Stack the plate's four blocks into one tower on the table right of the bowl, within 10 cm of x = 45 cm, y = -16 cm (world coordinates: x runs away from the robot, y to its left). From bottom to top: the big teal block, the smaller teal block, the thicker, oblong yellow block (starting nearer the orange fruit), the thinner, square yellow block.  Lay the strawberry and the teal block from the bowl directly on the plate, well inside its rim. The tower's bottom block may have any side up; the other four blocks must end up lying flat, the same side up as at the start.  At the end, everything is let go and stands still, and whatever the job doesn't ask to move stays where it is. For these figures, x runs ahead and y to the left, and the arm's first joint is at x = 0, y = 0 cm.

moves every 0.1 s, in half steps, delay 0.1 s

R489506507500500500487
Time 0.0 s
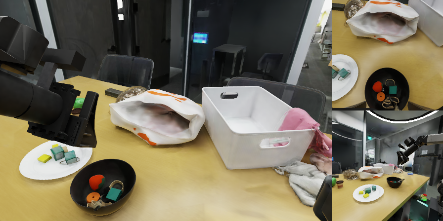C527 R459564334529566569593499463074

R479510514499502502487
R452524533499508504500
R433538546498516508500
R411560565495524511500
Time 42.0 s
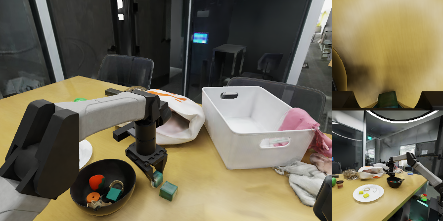C527 R497617356497600509569495573030

hold
R501486498
R501474496
R501446498516506509490
R501424498530512520490
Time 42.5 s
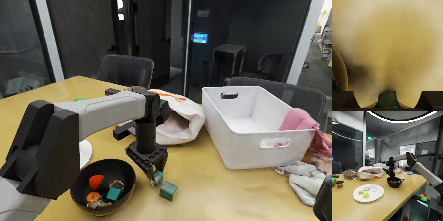C527 R497616357498600509569495573030

R499408497551522531490
R508386496572532539490
R513378492584538539490
R522382503590538534490
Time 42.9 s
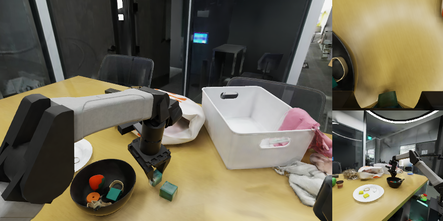C527 R497611352483595525578497563030

R519406506591536532490
R517424507589532532490
R516436501585530530490
R523432501582530525490
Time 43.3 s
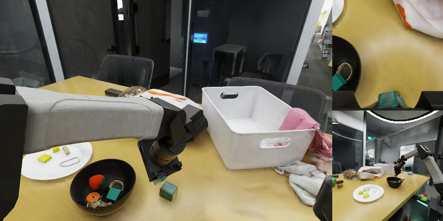C527 R499604346476577560591497540030

R525428501576526519490
R525424501571524514490
R522424503564518509490
R520428498559516506490
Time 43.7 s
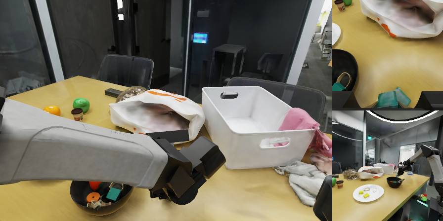C527 R502605341479553582597505522030

R518430497553514504490
R514434494549514503490
R515434492544512499490
R515434492543510497490
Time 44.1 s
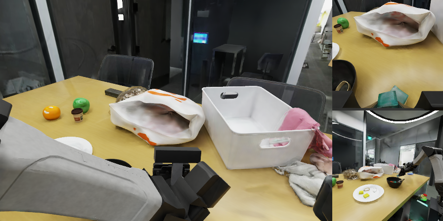C527 R503605339484535592598513512030

R515434492539508495490
R514436490537508495490
R510444488533506494490
R507456485530506497490
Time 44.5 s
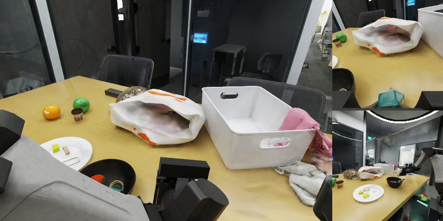C527 R505603337491522597599516506030

R505466485528506498490
R503478484527506500490
R500490481524504503490
R498492480524504503490
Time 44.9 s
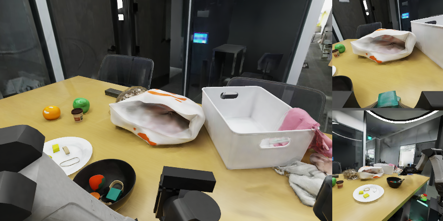C527 R507601336496510599598518502030

R496496478520504502490
R494500479518504503490
R493492483513502500490
R492486487509500497490
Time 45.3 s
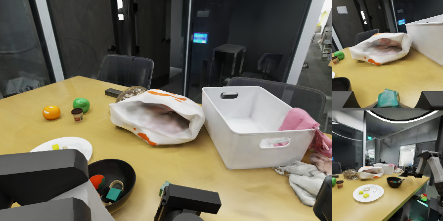C527 R508605334500503600597524500030

R491480489507498492490
R491482489504498493490
R491488489504498495490
R491490489
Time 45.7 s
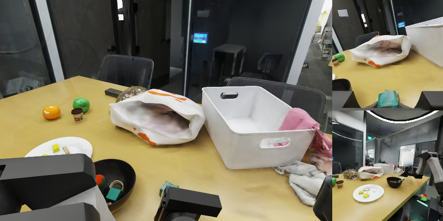C527 R508604333500501600597524500030

R492490491
R493490496
R494492498
R498492499
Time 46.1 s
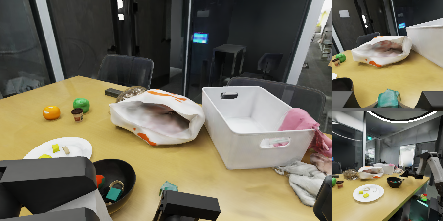C527 R507604332500500600597523500030

R500492500
R502492501
R502492501
R502494501
R502494501
R502494501
R502494501
R502494501
R502494501
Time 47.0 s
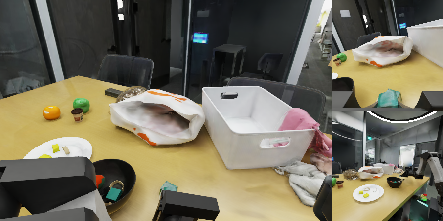C527 R507603332499499600597523501029

hold
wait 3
R500504515
R499504529
R501506551499502497490
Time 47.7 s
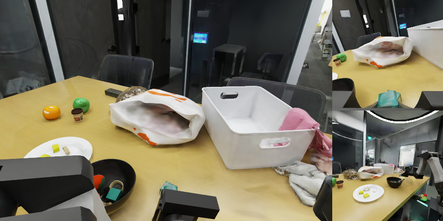C527 R507603332499499600598522501029

R503508570499502496490
R509514574500504494490
R511524566499506496490
R514542544498508499490
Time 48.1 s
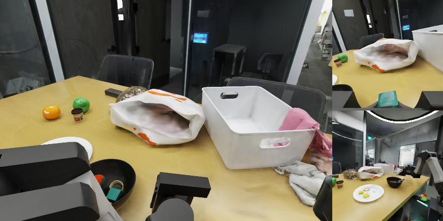C527 R505600342496498600598518504029

R514558529497506503490
R512560516496506505490
R511552512
R509538511
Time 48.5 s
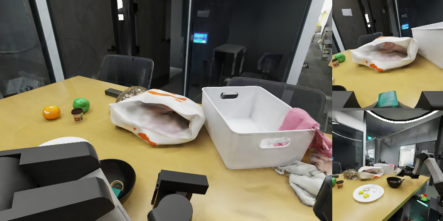C527 R505604345497499600598520503029

R509532511
R509530511
R509530511
R507530511
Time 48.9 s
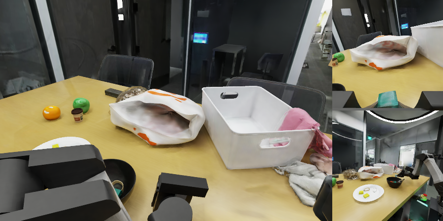C527 R506606345498499600598520503029

R507528511
R507526511
R507526511
R507526511
